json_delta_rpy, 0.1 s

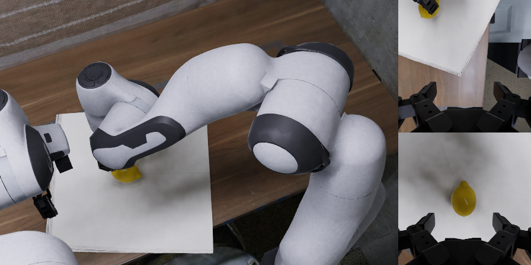R 426 58 142, -1 0 -100, -71 71 0, 85. L 319 241 287, -6 0 -100, -100 1 6, 85. Camera -180 127 1252, 45 -22 -87, -44 -90 0

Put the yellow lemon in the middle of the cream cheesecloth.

{"done": true}
